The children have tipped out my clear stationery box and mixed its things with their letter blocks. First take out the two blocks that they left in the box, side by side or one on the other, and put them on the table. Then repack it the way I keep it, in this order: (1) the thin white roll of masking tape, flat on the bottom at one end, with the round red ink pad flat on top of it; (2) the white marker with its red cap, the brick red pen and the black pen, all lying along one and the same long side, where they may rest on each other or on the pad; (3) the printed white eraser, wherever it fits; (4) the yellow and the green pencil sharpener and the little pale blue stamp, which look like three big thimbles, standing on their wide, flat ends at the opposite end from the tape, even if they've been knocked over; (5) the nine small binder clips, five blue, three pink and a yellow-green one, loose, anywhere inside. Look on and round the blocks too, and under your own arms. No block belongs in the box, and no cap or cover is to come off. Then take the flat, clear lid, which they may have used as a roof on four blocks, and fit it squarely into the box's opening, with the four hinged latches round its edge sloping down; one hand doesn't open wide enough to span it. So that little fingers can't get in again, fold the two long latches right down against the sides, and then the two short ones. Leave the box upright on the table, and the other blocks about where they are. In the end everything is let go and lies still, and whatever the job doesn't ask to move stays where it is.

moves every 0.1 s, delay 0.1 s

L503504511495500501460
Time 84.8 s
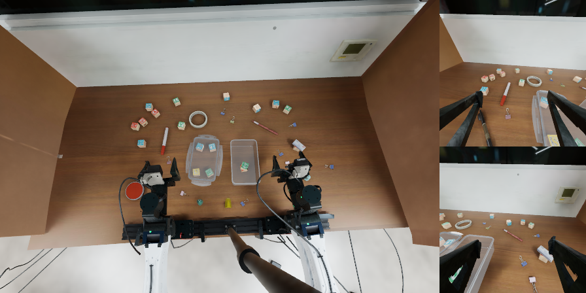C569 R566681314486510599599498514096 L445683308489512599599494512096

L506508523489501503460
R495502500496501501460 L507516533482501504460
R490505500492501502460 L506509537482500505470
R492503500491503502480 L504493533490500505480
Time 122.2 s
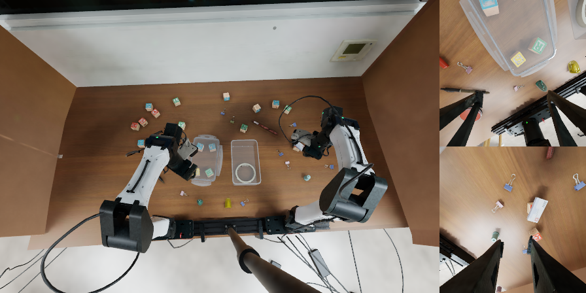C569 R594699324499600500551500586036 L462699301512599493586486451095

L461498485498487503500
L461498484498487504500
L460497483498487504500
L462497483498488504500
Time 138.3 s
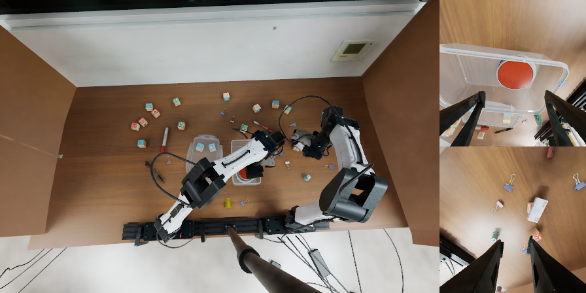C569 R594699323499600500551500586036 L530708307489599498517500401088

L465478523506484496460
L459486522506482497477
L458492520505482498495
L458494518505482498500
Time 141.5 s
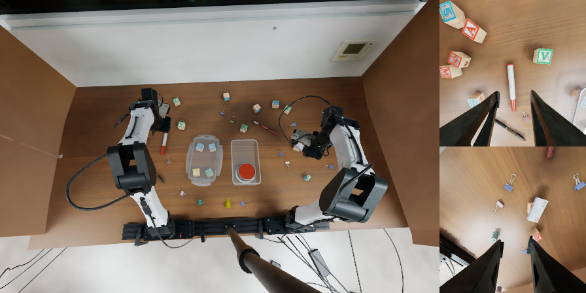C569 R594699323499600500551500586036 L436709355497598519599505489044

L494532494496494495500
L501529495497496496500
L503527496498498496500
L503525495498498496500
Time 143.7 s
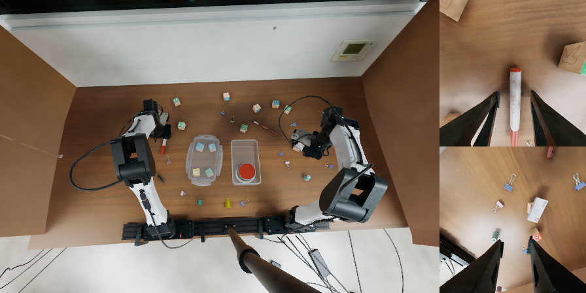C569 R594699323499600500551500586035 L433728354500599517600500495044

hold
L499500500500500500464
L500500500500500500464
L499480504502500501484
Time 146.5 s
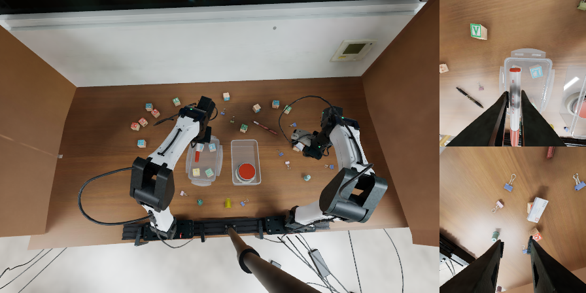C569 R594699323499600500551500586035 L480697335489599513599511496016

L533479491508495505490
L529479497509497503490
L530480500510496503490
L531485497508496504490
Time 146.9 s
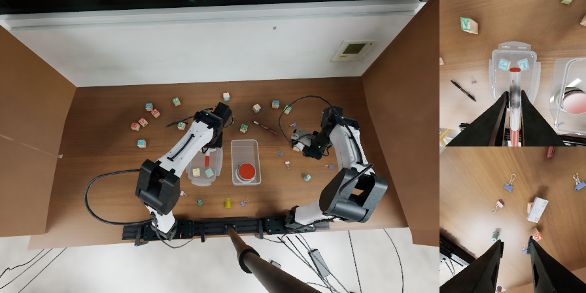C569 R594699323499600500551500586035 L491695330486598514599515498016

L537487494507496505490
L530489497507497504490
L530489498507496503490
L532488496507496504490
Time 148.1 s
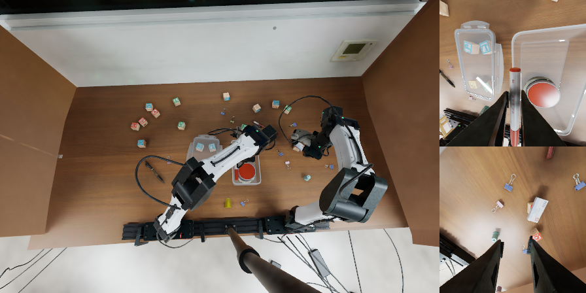C569 R594699323499600500551500586035 L519703318475596514597524502016

L495527503503499505490
L496526502502500505490
L500522504503501504490
L501519504503501503490
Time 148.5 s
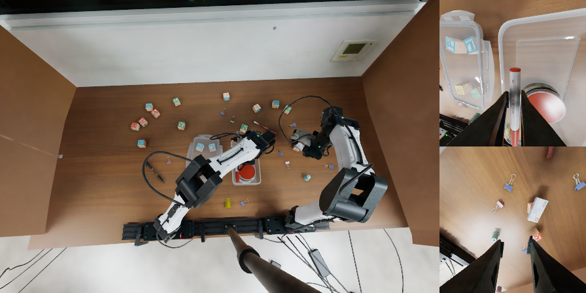C569 R594699323499600500551500586035 L520714318474596513597525503016

L501517503503501503490
L500513502503501503490
L500510503504501503490
L500509503504501503490
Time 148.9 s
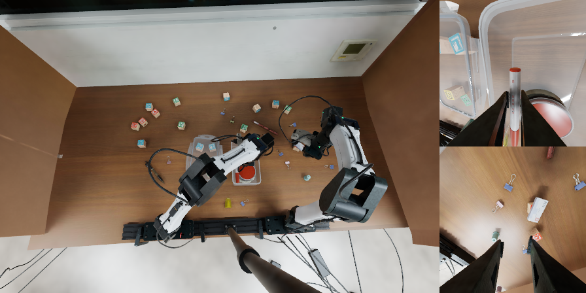C569 R594699323499600500551500586035 L520719318474596513596526504016

L500508503504501503490
L500508503503501503490
L501508503503501503490
L501506503503501502490
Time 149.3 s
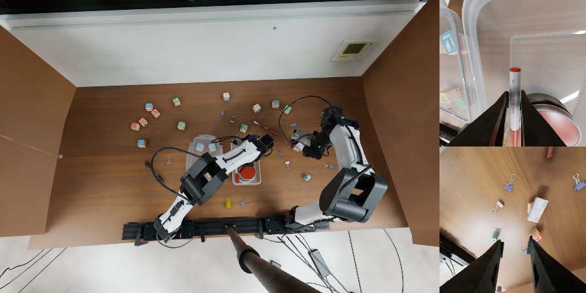C569 R594699323499600500551500586035 L520722318473595513596527504016

L501503503504501502490
L501500503504501502490
L501499503504501502490
L501499503504502502490
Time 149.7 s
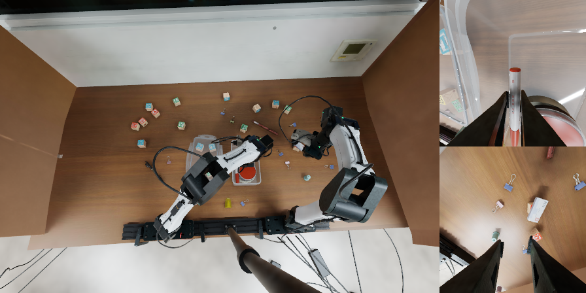C569 R594699323499600500551500586035 L520724318473595513596527504016

L501499503504502502490
L500499502503501502490
L500499502
hold
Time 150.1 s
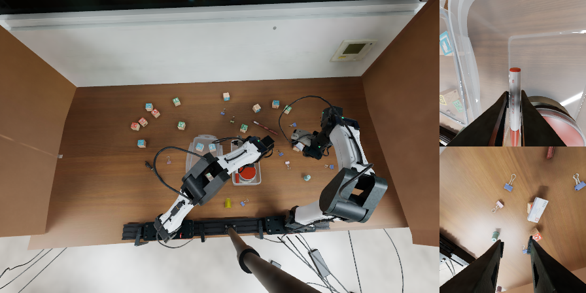C569 R594699323499600500551500586035 L521723319472595515596528504016

hold
hold
hold
L500500501500500500514
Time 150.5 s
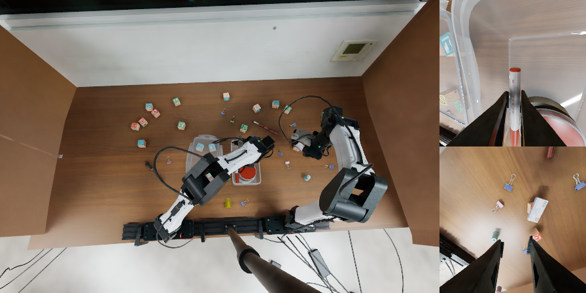C569 R594699323499600500551500586035 L521723319471595516596528504016

L500500501500500500507
L502497501500500498500
L505493500500500496500
L506486499500500495500
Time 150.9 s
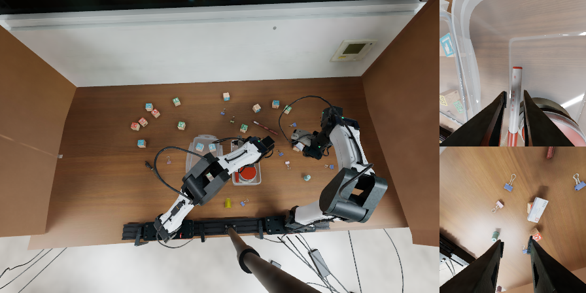C569 R594699323499600500551500586035 L521724319471594516596529504023

L506480499500500494500
L506469499502500492500
L506459499503500491500
L506447499504500489500
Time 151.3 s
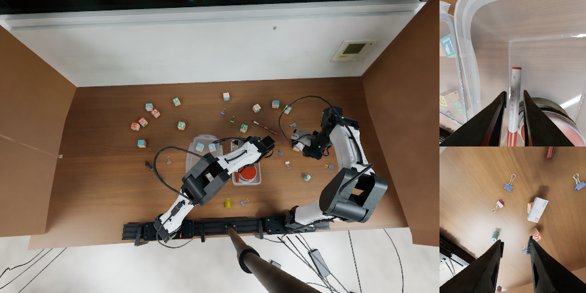C569 R594699323499600500551500586035 L521721320473595518596527504023

L505443498505500488500
L496446498503498489500
L485450497501496491500
L472465494499494491509
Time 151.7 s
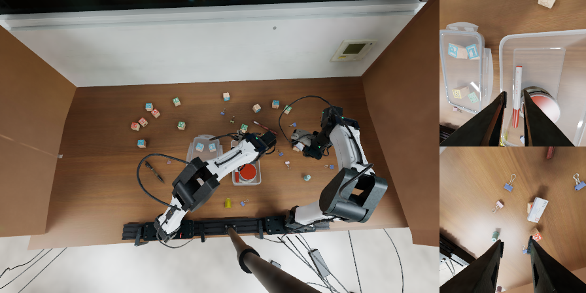C569 R594699323499600500551500586035 L520707319479595522598520506023

L461478495498491491509
L457486494498490491505
L460489493498491491500
L461490491498491491500
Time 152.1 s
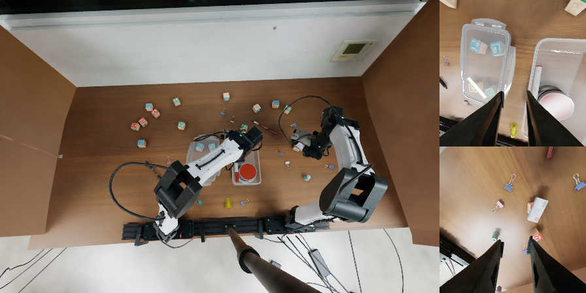C569 R594699323499600500551500586035 L508704319480596519597517515031

L461490491498492490500
R495500510501500499511 L461491492498492490500
R491501519502500499511 L461492492497492490500
R487502527503501499506 L461493492497493491500
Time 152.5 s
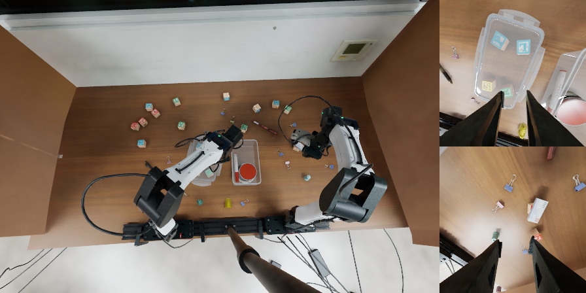C569 R592699324499600500549500587045 L491704317483597515595512528031

R484506534502502499500 L462494492498494491500
R481509536502503500500 L463494492498494491500
R478511537502503500500 L463494492498495491500
R478512537501503500500 L463495492498495491500
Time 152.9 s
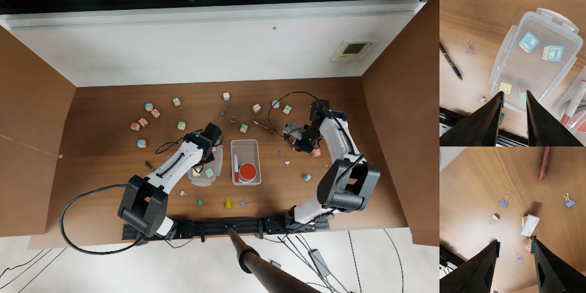C569 R585702334499600501549499587045 L476705315485598510591510539031

R477512538501503500500 L463495492499495491500
R476513538502504500500 L464495492499495491500
R476513537502504500500 L464495493499495491500
R476512536501504500500 L465496493499496492500
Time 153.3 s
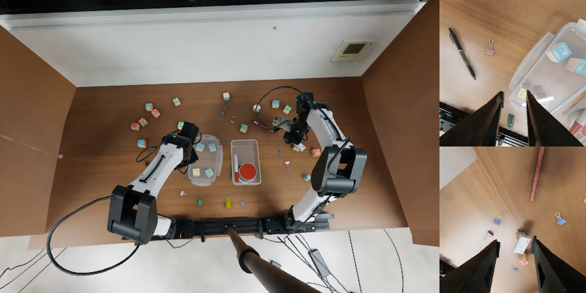C569 R578705343499600501548500587045 L463705313488599506587507549031

R476513536501503500500 L465496493500496492500
R476514535500503500500 L465496493500496492500
R476514533500503500500 L465495493500496492500
R476515533500503500500 L465496493500496492500
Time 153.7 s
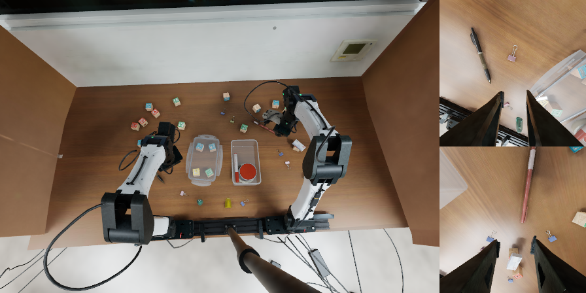C569 R568709355499600502549499587045 L446706311492600502580505559031

R484511523500503500500 L480495494501500493500
R484515520499503499500 L480496496501500494500
R483519521499503499500 L476496498501499494500
R480524524499502499500 L468496500501496494500
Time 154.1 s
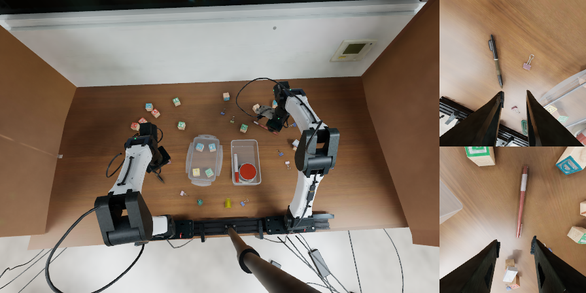C569 R563712360499600501550499587045 L437706310494600501577504564031

R484521517 L477496503502498495500
R491521512 L487501505503501495500
R495519511 L494505505504502495500
R496520512 L495509505503501495500
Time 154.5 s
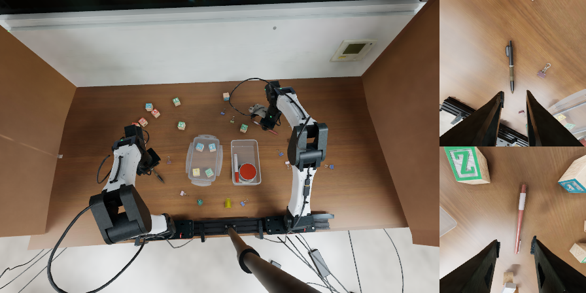C569 R558718364499600499550501587045 L428708308495600498573505568031

R495520511 L498511500501501495500
R495518510 L501512497500501495500
R496515510 L502510496501501495500
R497513510 L502508497501501495500
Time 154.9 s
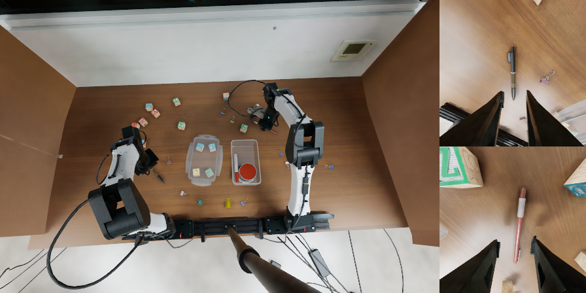C569 R557723366499600499550502586045 L425713309495600498572504569031

R497513510 L501507498501501495500
R497513509 L502507498501501495500
R496513509 L502507498501501495500
R497511508 L503504498502502496500
